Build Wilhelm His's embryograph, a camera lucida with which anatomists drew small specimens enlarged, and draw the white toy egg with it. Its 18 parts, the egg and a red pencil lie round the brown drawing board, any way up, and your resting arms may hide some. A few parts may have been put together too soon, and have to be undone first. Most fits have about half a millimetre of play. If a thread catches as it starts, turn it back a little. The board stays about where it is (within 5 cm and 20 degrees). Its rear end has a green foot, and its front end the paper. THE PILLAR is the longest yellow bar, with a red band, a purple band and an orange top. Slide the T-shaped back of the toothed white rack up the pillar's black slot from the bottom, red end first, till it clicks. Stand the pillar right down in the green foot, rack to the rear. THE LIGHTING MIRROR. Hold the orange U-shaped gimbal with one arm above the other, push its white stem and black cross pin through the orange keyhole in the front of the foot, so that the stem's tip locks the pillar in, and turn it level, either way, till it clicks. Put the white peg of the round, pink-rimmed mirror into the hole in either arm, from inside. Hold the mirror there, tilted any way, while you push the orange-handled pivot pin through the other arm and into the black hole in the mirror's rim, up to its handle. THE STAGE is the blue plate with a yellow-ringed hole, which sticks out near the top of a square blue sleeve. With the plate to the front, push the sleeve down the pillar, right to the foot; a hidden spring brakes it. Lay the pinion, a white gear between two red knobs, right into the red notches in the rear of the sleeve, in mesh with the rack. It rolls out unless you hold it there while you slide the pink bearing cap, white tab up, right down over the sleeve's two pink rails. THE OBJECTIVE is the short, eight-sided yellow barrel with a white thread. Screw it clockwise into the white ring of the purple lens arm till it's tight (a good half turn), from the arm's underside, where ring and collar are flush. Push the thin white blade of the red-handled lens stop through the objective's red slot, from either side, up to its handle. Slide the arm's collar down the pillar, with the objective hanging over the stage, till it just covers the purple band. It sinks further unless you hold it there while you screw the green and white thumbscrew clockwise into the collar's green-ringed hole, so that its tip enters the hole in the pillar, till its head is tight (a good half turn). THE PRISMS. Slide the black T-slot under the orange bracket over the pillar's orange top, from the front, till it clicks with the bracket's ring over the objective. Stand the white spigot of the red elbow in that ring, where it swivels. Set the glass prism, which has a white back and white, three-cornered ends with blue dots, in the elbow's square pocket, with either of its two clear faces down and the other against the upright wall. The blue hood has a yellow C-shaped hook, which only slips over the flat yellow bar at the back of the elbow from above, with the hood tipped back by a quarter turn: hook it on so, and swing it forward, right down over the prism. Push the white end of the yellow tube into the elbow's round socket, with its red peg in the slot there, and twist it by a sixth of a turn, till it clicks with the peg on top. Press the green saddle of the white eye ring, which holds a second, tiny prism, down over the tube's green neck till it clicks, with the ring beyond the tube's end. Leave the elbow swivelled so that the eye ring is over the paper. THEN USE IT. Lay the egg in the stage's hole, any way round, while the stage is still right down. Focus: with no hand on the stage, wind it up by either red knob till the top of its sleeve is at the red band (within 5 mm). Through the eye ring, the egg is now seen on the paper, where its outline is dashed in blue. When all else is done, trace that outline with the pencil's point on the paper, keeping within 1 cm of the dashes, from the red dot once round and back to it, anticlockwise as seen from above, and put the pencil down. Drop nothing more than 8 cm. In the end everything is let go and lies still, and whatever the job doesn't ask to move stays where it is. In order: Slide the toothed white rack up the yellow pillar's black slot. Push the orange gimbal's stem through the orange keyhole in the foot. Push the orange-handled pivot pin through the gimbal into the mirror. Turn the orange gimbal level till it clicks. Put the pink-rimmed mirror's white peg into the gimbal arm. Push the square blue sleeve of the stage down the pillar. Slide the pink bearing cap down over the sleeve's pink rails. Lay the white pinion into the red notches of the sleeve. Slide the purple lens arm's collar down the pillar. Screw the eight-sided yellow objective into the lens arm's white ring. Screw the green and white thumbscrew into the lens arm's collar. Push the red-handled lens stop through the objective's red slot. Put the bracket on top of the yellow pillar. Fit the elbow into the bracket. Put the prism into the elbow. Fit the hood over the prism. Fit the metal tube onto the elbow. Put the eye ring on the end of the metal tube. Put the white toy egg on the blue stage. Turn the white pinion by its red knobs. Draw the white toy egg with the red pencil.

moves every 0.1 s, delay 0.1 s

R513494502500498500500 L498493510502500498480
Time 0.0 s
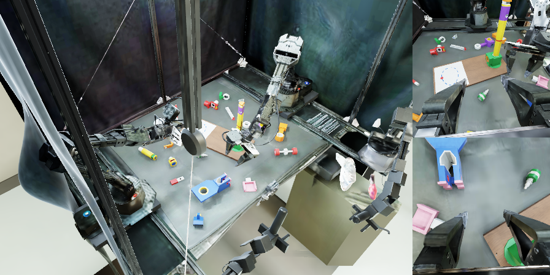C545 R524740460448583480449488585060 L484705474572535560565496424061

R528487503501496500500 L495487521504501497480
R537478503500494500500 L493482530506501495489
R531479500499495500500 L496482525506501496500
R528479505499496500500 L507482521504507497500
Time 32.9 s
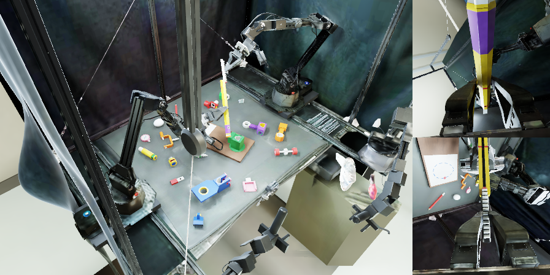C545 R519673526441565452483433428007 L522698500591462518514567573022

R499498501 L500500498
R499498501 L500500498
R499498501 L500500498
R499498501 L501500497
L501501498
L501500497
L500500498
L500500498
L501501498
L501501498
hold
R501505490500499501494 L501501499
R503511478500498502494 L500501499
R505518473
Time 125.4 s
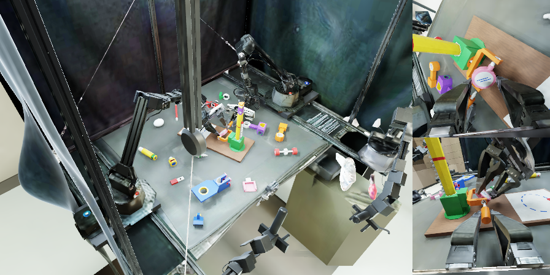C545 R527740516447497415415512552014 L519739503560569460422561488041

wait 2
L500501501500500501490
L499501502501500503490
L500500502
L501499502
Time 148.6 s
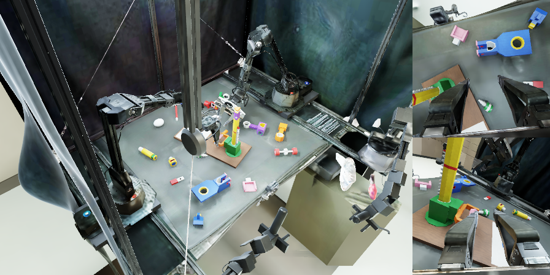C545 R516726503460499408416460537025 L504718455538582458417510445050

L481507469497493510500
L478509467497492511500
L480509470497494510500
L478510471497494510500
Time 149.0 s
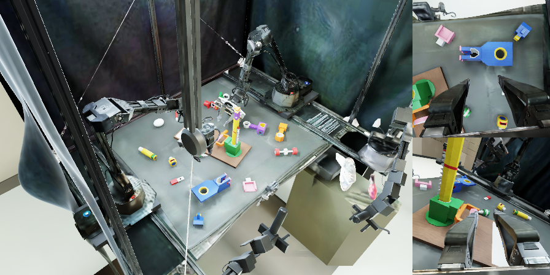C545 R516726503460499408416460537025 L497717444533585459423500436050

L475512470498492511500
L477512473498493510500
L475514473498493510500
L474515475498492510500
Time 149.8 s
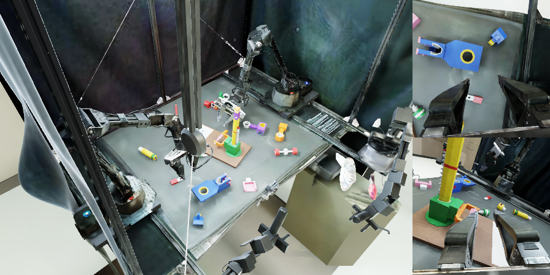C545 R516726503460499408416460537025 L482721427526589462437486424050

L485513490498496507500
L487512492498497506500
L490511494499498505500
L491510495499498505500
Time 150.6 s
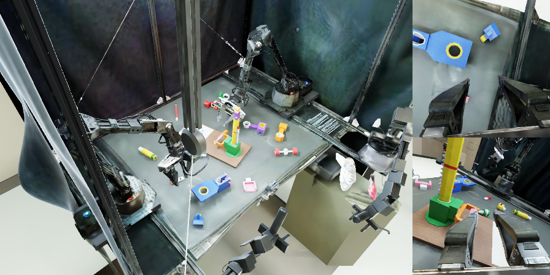C545 R516726503460499408416460537025 L476723421524590464444482419050

L495509498499500504500
L496508499499500504500
L498507500499500504500
L497508500499500504500
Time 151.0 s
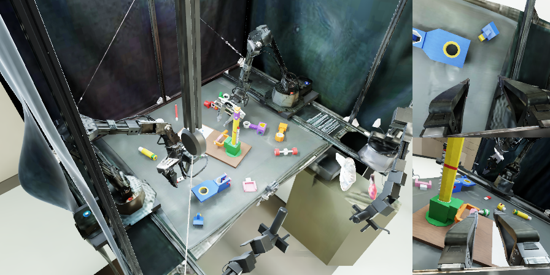C545 R516726503460499408416460537025 L475724421523591464445482418050

L497507500498501503500
L498506500498500503500
L499504500
L499502501
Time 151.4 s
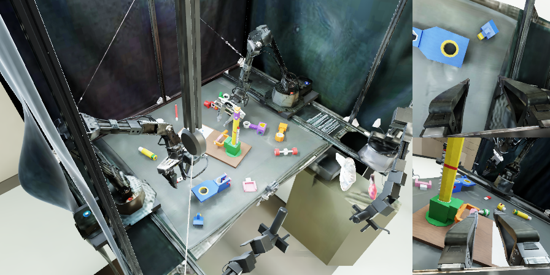C545 R516726503460499408416460537025 L475725420521591463445480419050

hold
hold
hold
R502493502 L506502515506499501460
R504487503501500500500 L513504528511499502460
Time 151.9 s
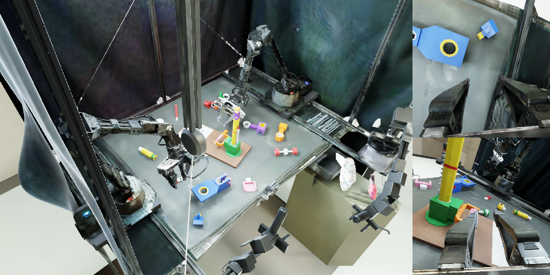C545 R516726504460499408416461537025 L474726421520591464446479419043

R504481505502501500500 L520504538514498502464
R503484504 L517501530511499501483
R509488499505499502500 L518499529511500500500
R515489494508497505500 L522498533513500500500
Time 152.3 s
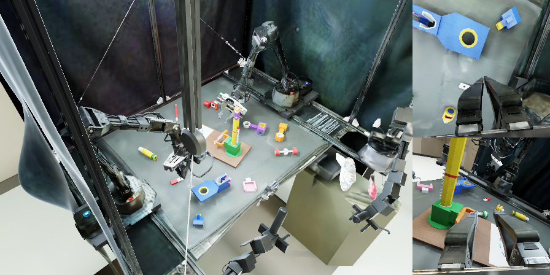C545 R518722505460501408416460536025 L478729431516596475448487415000

R519488490511496506500 L525499538515500499500
R516491490508496505500 L520498528512500499500
R516496490509496506500 L522496528512500499500
R516499490510496508500 L525496532513501499500
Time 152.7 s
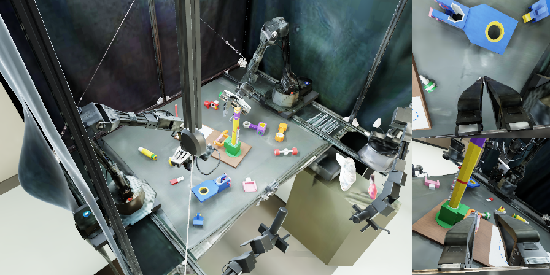C545 R523719503463509408417452529025 L483730442514598489449498414000

R518501489511496509500 L529496537515501498500
R513500492508497506500 L522495526511501497500
R513501493508497506500 L524494525511501497500
R513502494509497507500 L527493530512501497500
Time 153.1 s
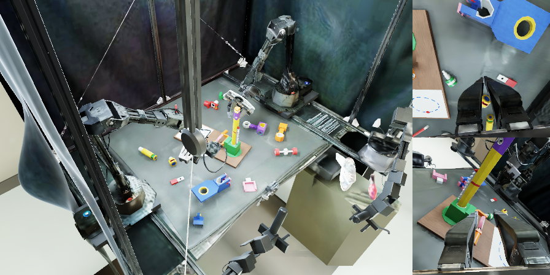C545 R528719500465517408420443520025 L489731452514599502449509414000

R516503492510495509500 L532494535514502497500
R512503494507496506500 L525493525511502496500
R512503495508497506500 L526496524511502496500
R514503496510496508500 L530499528512502496500
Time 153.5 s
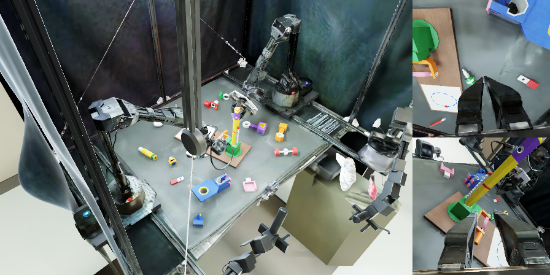C545 R532720499467523408425435510025 L496732461514598513448519417000

R517504494511495509500 L533501531513502496500
R520506495513494511500 L525512522510502496500
R522506496514494513500 L517522512506502497500
R522508498515493514500 L511514506504502498500
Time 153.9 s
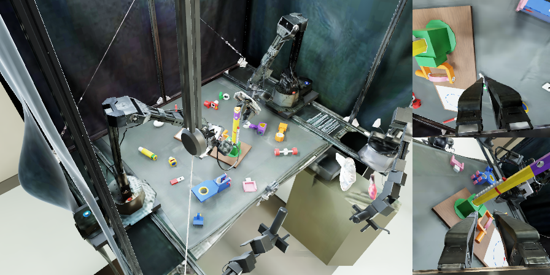C545 R538722498469533411433426496025 L503737470516596524447528420000

R520507498516493514500 L506504501
R516508498516493514500 L505497499
R513508498516493514500 L504495498
R510507497515493515500 L505494499
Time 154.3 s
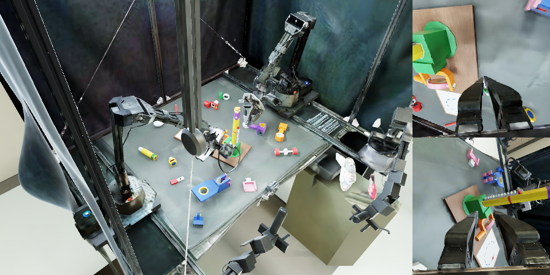C545 R545724497470544416449418475025 L504741471516595525447530421000

R508506496515493515500 L505494499
R505504495515493515500 L504495499
R503503494514493515500 L503495500
R500500491514493515500 L502495501
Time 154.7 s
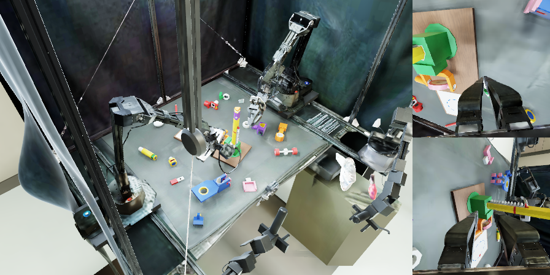C545 R548726497469554422468417455025 L505741471517595525447530421000

R498497490514493515500 L501497500
R497494488514493516500 L501497501
R497493487513493516500 L500499500
R498491484513492516500
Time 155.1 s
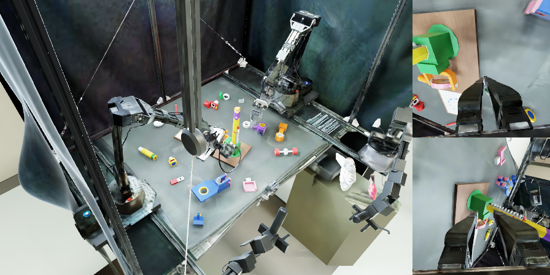C545 R549727495465562430488423438025 L505740471517595526447531421000

R499491484513492515500
R499489482513492515500
R500488481513492515500
R502486480514491515500
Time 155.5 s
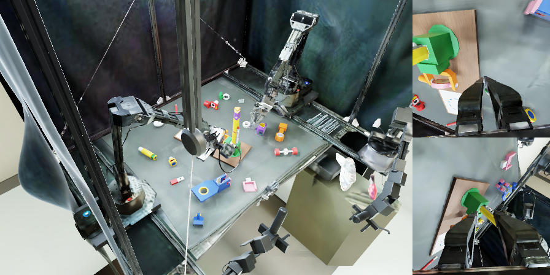C545 R549725492460567438508435425025 L505740471518595526447531421000

R505486479514491515500
R508485478515490514500
R510484477515489514500
R513484477515490513500
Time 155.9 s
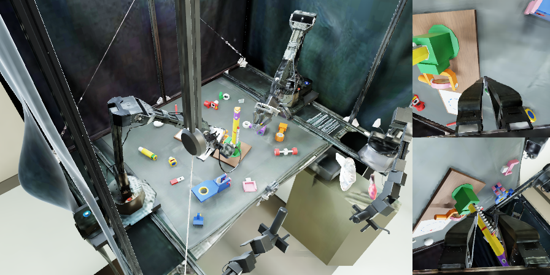C545 R551721486455571445528453416025 L505740471518595526447531421000

R515483477515490512500
R518483477514490511500
R517485480512491509500
R515486482509492507500
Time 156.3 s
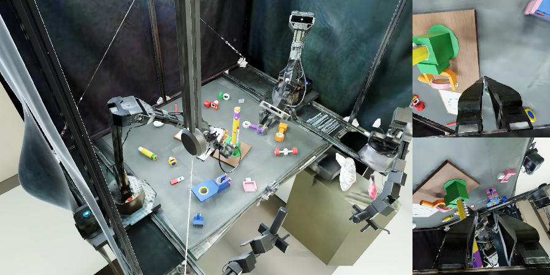C545 R556717480452574453544474414025 L505740471518595526447531421000

R508490487505496505500
R507490489504496504500
R507491489504496504500
R508490488504496503500
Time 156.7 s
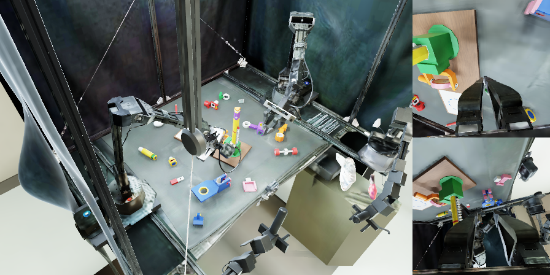C545 R560715477450575456550483415025 L505740471517595526447531421000

R508491488503496503500
R507490489503496503500
R506491489503496503500
R507491489503496503500
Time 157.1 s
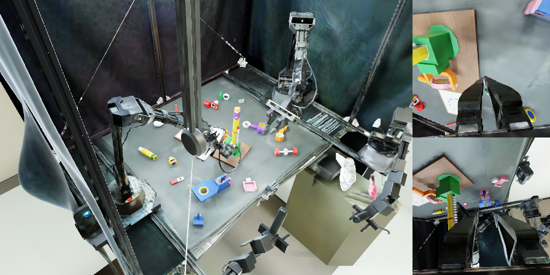C545 R562713476450576458553489416025 L505740471517595526447531421000

R505492491502497502500
R503493492
R502494493
R501495494
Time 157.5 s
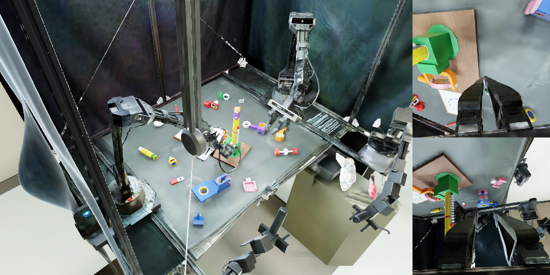C545 R563713475450576459555491417025 L505740470517595526447531421000

R501495494
R501494494
R501496495
R501498497
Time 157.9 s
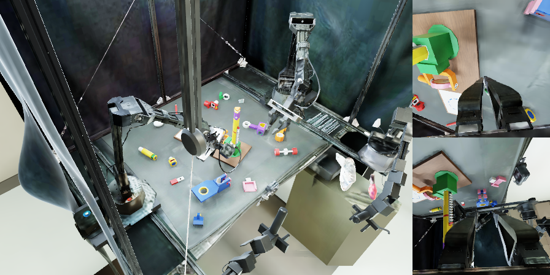C545 R563712474450576459555491417025 L505740470517595526447531421000

R501499498
hold
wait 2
L502508502500500499500
L504515504
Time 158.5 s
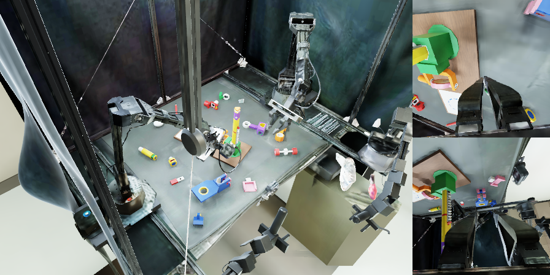C545 R564711473450576458556491417025 L505740471518595526447532422000

L503522505
L501525505
L499521504
L497516504
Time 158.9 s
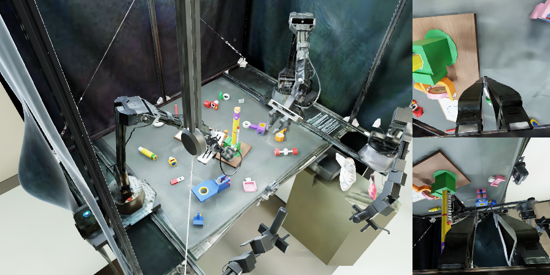C545 R564711473450576459556491417025 L507746471519595526446533422000

L497511506
L497509507
L499507508499498501500
L501504510
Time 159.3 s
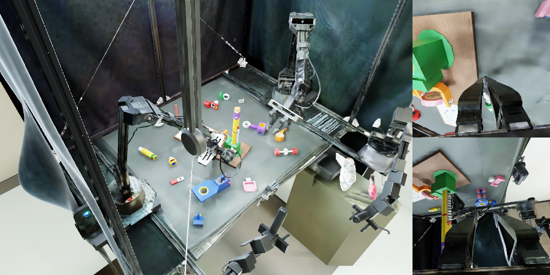C545 R564711473450576459556491417025 L507749472519595526446532422000

L503501512
L506499514
L506500514
L507500514
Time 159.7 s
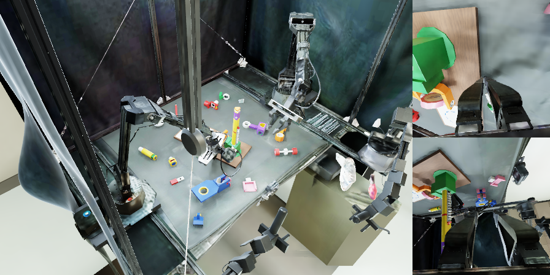C545 R564711473450576459556491417025 L508750473518595525447531421000

L508498517
L509497519
L509498520
L509498520
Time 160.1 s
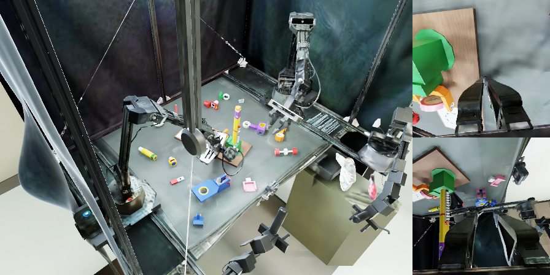C545 R564711473450576459556491417025 L509750475517596524446529421000

L505494514
L501492508501499500500
L498483505
L497475503
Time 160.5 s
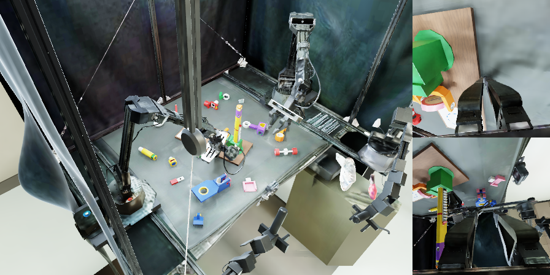C545 R564711473450576459556491417025 L510750476516596524446529421000

L499468503
L501465502501500498500
L503474503
L504484504
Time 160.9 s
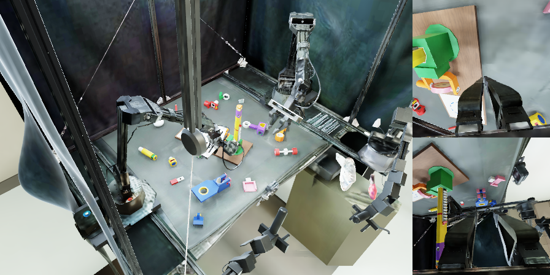C545 R564711473450576459556491417025 L508741475516596525447529421000

L504492505
L504493505
L503495504
L502497503
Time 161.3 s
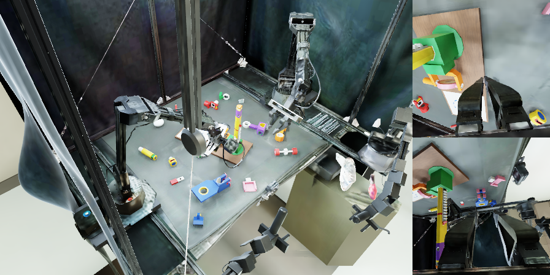C545 R564711473450576459556492417025 L509739476517595525447530421000

L501498502
hold
hold
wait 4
R489502490500500501530 L492496489497498500500
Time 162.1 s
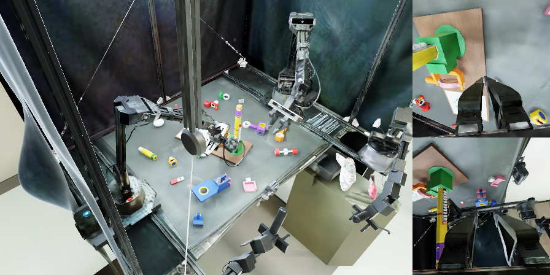C545 R564711473450576459556492417025 L510738476518595525447531421000

R478503480499501502530 L485491477494496501500
R469503473498501503518 L478491467491495503500
R475501479499501502500 L482496471492496503500
R475503479499501502500 L483497468492496502500
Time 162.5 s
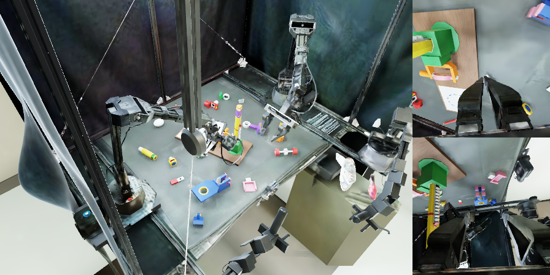C545 R557713467448575459555492417054 L505734471517596521451526417000

R473504476499500503500 L480496465490496502500
R469507474499500503500 L478494461489496502500
R467508475500500503500 L478495460489496502500
R466509475500500503500 L478496459489496503500
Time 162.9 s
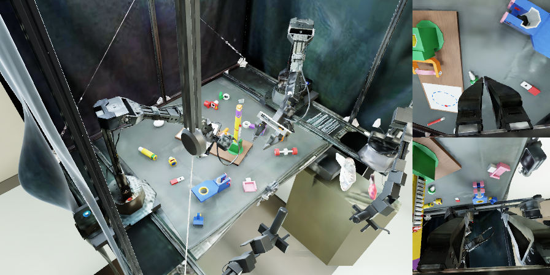C545 R549716458447574459555494417054 L500729461516598512456518412000

R466510476499500503500 L477496459489496503500
R465511478499500503500 L477497459488496503500
R465511480499500503500 L477497459488497503500
R464512481499500503500 L477498459488497503500
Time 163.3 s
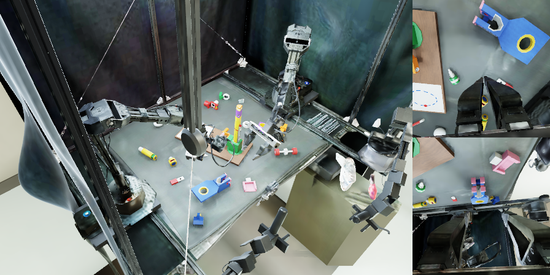C545 R537722450445573459556496417054 L493725449515599501461507408000

R465513481500500503500 L477498459488498503500
R467514483500500503500 L477498460488498503500
R471512485 L479499464489498503500
R478506489 L483503473492499503500
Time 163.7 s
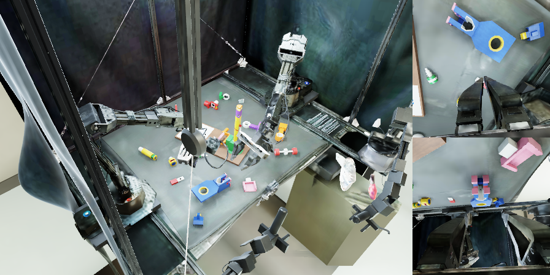C545 R527730444443572460556498417054 L486721437516598490465496406000

R483503491499499502500 L486504476493500503500
R485502493 L487504477493500503500
R487502494 L488504479493500503500
R488500495 L488506481494500503500
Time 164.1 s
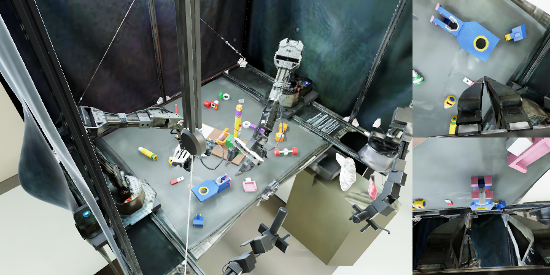C545 R522734441443572460556499417054 L483719431517597483466490406000

R489498496 L490506484495500503500
R491497496 L491506485495500503500
R491497496 L491507486495500504500
R491496497 L491507486495500504500
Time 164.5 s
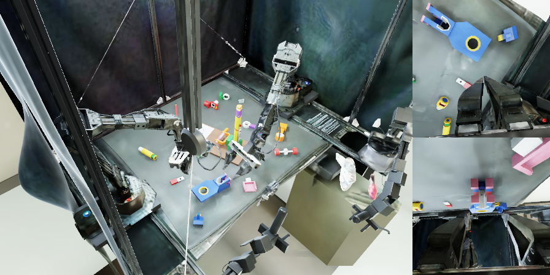C545 R520737440443572460557499418054 L481718427518596480467486407000

R491496497 L492507487495501504500
R492495498 L492507488496501504500
R494493499 L494508491497501504500
R495491499 L495508493497501503500
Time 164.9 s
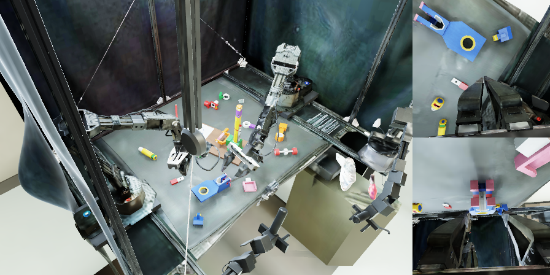C545 R518739439443572460557499418054 L479718425517596477467484407000

R495491500 L495509494498501503500
R495490500 L495509494498500504500
R495490500 L496509495498500504500
R496491500 L497507496498501503500
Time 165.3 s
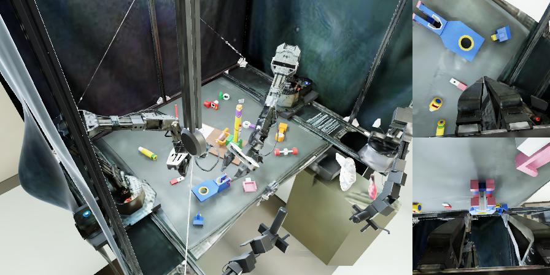C545 R518738439443572460557499418054 L479718424517596477467483407000

R498492499 L497505497
R499493499 L499503499
R499493499
R499495499
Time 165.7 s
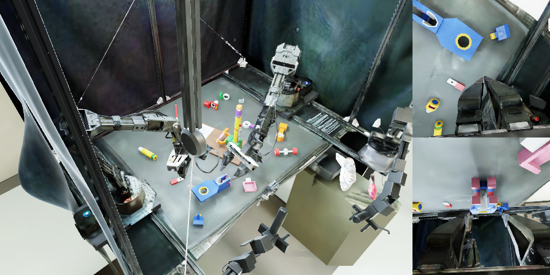C545 R517738439443571460556499417054 L478720424515596475468481407000

R500497499
hold
hold
hold
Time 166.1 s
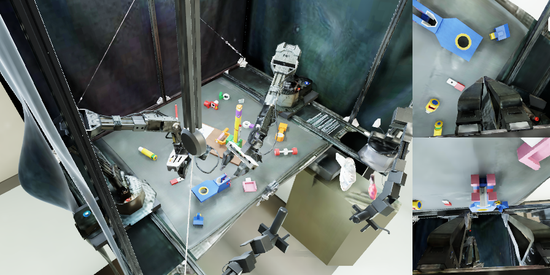C545 R517737438442571459557499418054 L478720424515596475467481407000

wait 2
R494506497501500501500
R489510494
R491515497
R492519498
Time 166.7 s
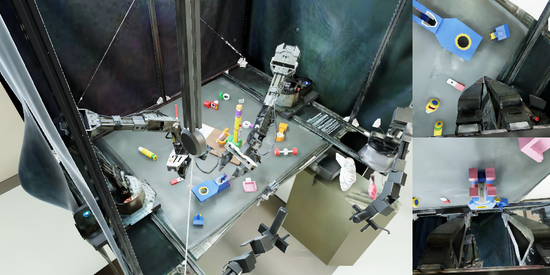C545 R515736437441569458557498418054 L478720424515596475467481408000

R493520496
R495517497
R496517498
R496517498
